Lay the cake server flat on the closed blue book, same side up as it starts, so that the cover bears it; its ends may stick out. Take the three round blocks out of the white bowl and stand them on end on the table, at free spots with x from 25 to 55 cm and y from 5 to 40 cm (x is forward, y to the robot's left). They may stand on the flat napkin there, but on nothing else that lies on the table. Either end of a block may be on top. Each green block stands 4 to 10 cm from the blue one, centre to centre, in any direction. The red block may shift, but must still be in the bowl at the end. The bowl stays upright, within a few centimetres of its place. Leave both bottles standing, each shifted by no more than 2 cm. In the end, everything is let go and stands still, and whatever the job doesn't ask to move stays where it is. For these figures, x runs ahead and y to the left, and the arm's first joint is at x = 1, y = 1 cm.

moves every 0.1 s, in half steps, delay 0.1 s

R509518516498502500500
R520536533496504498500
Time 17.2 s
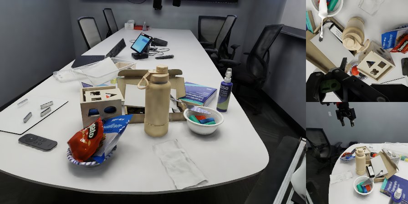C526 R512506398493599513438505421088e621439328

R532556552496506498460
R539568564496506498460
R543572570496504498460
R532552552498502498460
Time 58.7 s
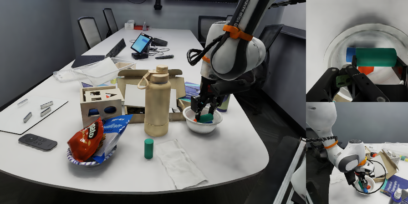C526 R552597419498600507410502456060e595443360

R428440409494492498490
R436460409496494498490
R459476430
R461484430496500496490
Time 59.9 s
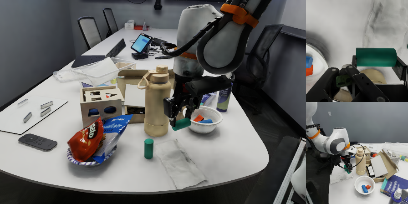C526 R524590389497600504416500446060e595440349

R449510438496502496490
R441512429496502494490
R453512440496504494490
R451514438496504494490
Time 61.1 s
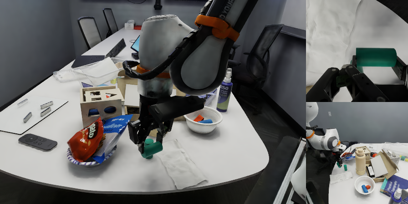C526 R501596364497600500419497442060e579446350

R460542462500498492490
R462544466500498494490
R465542468500500494490
R471534475
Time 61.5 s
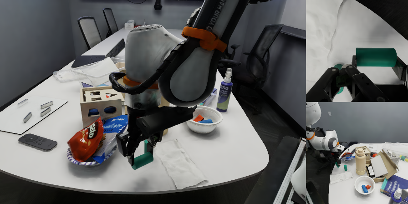C526 R495602358499600498421498439060e572450351

R481532483
R488528491504502498490
R492526496
R496524498
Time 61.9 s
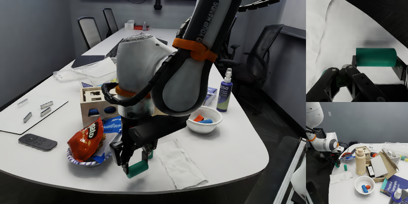C526 R493606357499600497421498439060e568452352

R496524498
R496522500
R496522500
R498516500e483510485
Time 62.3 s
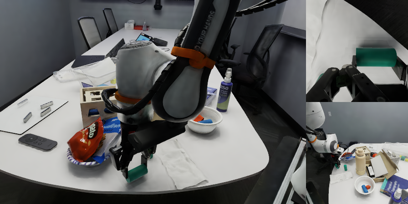C526 R493609356499600497421498439060e565454352

R498510502
R498506500
hold
hold
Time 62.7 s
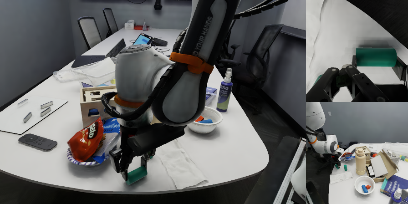C526 R493610356500600498421499438060e564455352

hold
hold
hold
hold
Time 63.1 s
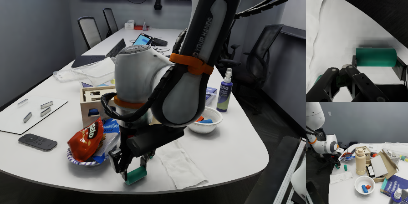C526 R493610356500600499420499440060e563455351

hold
hold
hold
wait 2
R502500500498498498514
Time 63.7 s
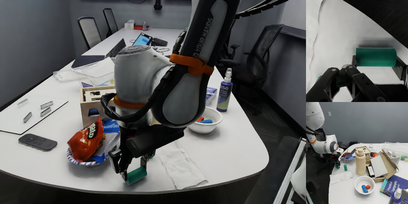C526 R493610356500600499420499440060e563455351

R502500500498498498510
R502500500498498498510
R502500500498498498505
hold
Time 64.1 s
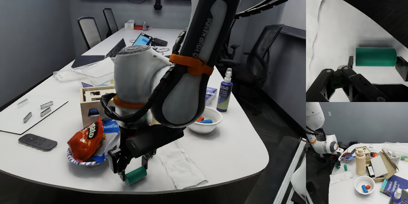C526 R492611356500600499420499440070e563455351

hold
hold
hold
hold
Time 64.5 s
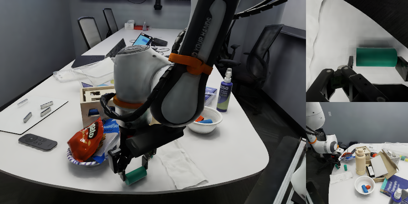C526 R493611356500600499420500440070e563455351

hold
hold
hold
R500498500
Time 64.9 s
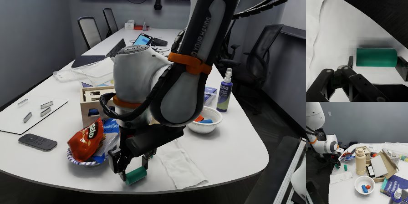C526 R493610356501600499421500439070e564455351

R500480502
R500462502
R500464502502456502500
R502468502502410502500
R506476502502376502500
R510484506502360502500
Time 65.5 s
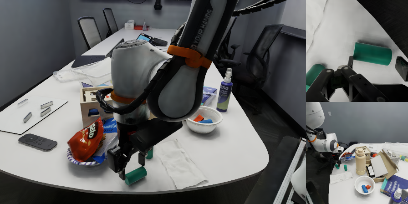C526 R491607355501600498445499417070e566454353

R512490509502352502500
R510492508502348502500
R510494506502348502500
R508498504502348502500
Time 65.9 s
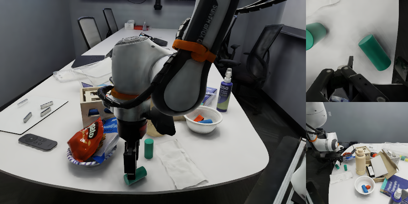C526 R492606356502600498527498404070e568454359

R508504500500392510480
R506512498493436516480
R508520496487470525483
R510522494480486533493
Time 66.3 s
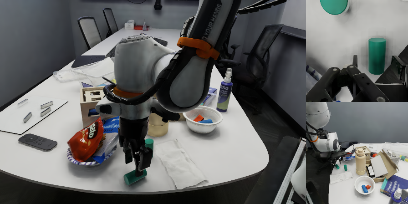C526 R492607357496600494559498419049e570455364

R512520493483494529500
R512518493483498527500
R509514488483500527500
R505512486483500527500
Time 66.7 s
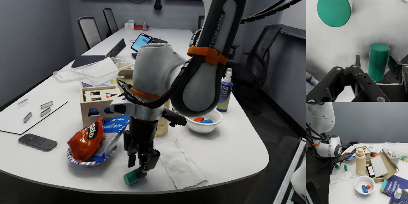C526 R494610357486598487561498421050e571457371

R507512486483500527500
R507510486483500525500
R505506486487500519500
R503502486493500514500
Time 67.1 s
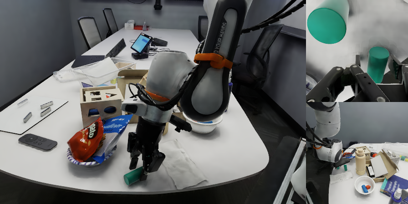C526 R495612357476595479560498420050e572460379

R499496486498500510500
R497492486500498508500
R499492488500498508500
R500492490500498508500
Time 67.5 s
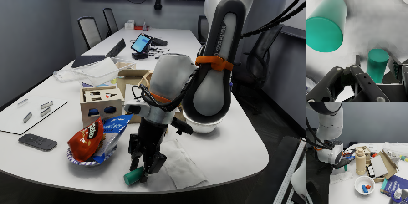C526 R494612356474594478561498420050e573462382

R502494492
R504496496
R504498500500502500460
R502498502500502500460
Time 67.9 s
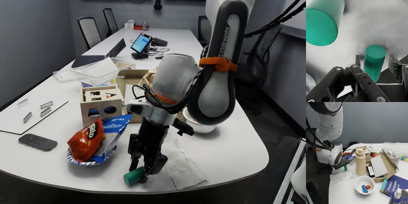C526 R495611355472593477562499421047e573462382

R500498502500502498460
R500498502500502498462
R500500500500502498470
R500500500500502498471
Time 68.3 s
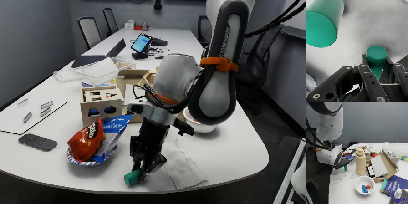C526 R495611355472593477561499421029e573462382

R500500500500502500471
hold
hold
hold
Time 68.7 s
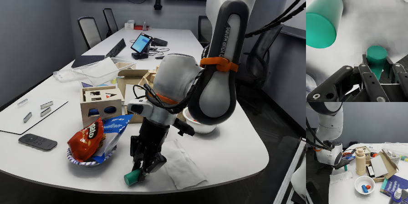C526 R495611355472593477560499420029e573462381

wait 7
R504480502508496496490
R508462502514494493490
R514452505527488485490
R524446505537482480490
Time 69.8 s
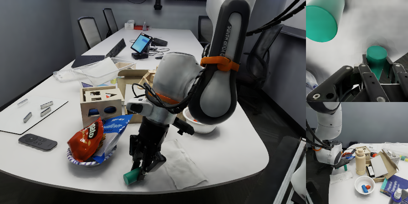C526 R494609355473594480562501422029e573459376

R530444507543480476490
R532444509547480474490
R533446514549480474490
R533450516549480474490
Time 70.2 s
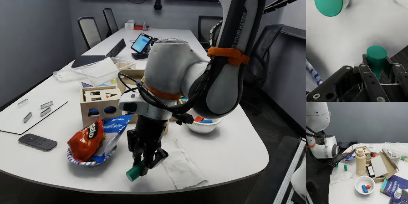C526 R498602354486599501572510432029e576450359

R529452517549480474490
R523456519547480474490
R517458519547480474490
R513458517547480474490
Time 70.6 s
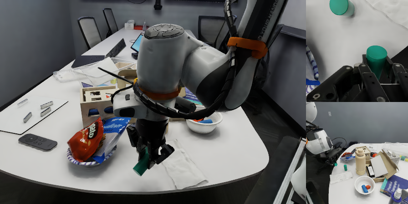C526 R502596355496597523581516443029e579445348

R505458514547480474490
R498456510547480474490
R470458503545480474490
R446464497543480476490
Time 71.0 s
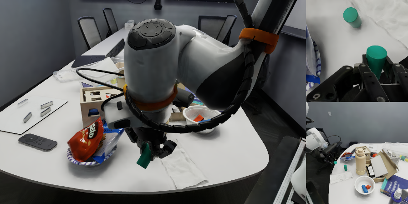C526 R502589356502590543587519455029e580445344

R442484495543480474490
R448510498543480472490
R460536498543482470490
R470550501541482470490
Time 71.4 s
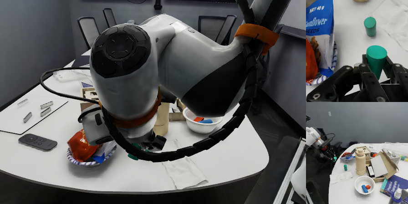C526 R494585355504576565594520472029e571449340

R476554501542484468490
R480554503544484468490
R482552505543484470490
R486554503545482470490
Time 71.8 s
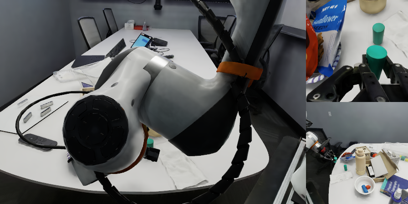C526 R492589356504559580598513485029e559458337

R488560503543484472490
R492562504539486474490
R494558504531490475490
R496554506523496481490
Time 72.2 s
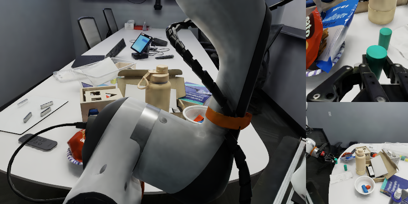C526 R490595356501544590600506496029e550466332

R498548506515500485490
R500540506511502488490
R504536506509502488490
R506534504508502490490
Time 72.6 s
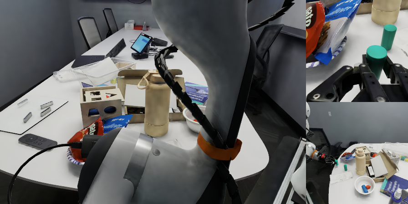C526 R489599356501540592600504497029e546472330

R508536502506502490490
R510534502506502490490
R510530502506502490490
R510524502506502490490
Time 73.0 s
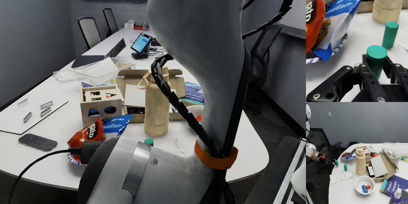C526 R489601356500539592600503498029e545474330

R510520502504504490490
R510518502504504492490
R510516504504504492490
R512516505504504492490
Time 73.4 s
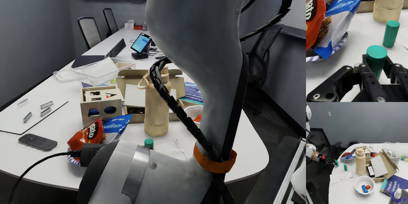C526 R489601356501538592600503498029e544475329

R512518503502504492490
R508514500500502492490
R504508498
hold
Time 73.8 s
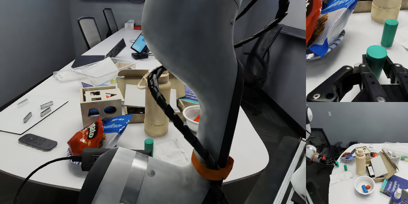C526 R490604357502536593600501497029e543477329

R502496498
R502494498
R504496498
R504496498
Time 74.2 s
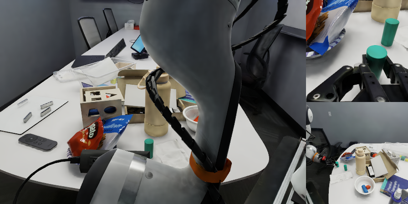C526 R490604356503537593600500497029e542478329

R504496500
R504496502
R502496502
R502496502
R502496502
R502496502
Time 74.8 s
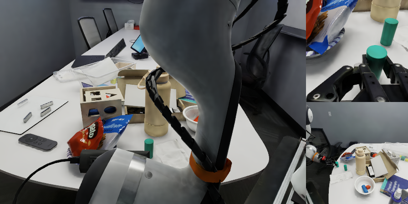C526 R490604356503537593600499497029e542477329

R504498500
R504500500
R504500500
hold
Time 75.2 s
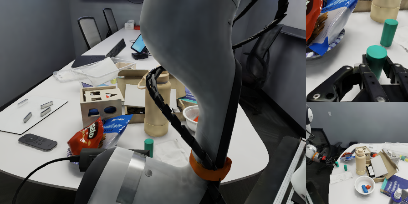C526 R490604356503537593600499497029e543477329

hold
hold
hold
hold
R498502500500500502519
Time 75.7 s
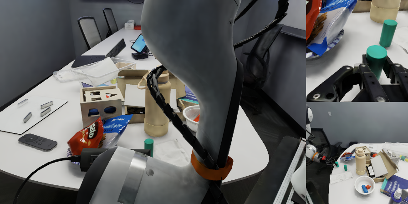C526 R490603357503537593600499497029e543477329

R498502500500500502519
R498502500500500502519
R498502500500500502512
hold
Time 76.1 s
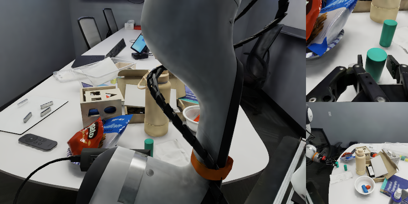C526 R490603357503537593600499497048e543477329

hold
hold
hold
hold
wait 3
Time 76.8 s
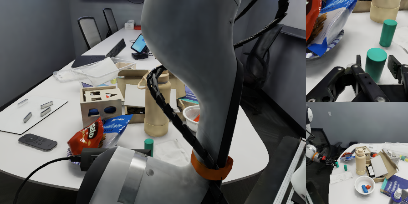C526 R490603357503537593600500497048e543477329

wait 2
R499482482
R498464464
R512436457494508506500
R530412453488516509500
R553404480481526515500
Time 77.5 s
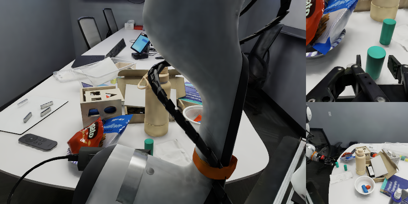C526 R491597351505541591600503493048e547471330

R570404507477530519500
R582422538473532521493
R589440556471532521493
R576460552477526517495
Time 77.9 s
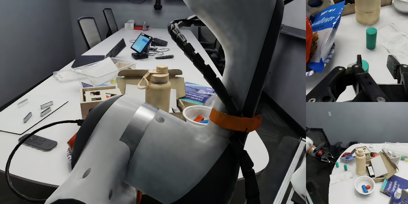C526 R498588353513552585597511478040e556461333

R576468554477524517500
R576474552477524517500
R570478545479522515500
R572478555479522515500
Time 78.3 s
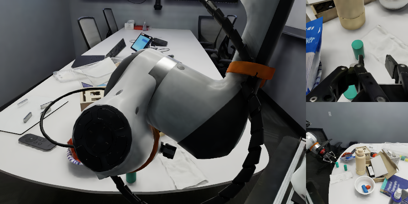C526 R507585362518562576592516465040e568451339

R571478561479524517500
R569480563479524517500
R571482569479524517500
R571482569479522517500
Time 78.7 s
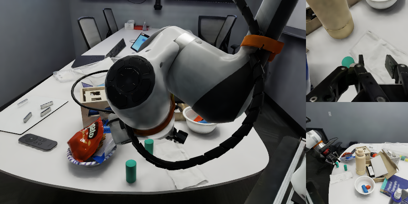C526 R516583371522571567586519452040e579445341

R571484571477520515500
R552484548484514509500
R550486550484512509500
R550488552484512509500
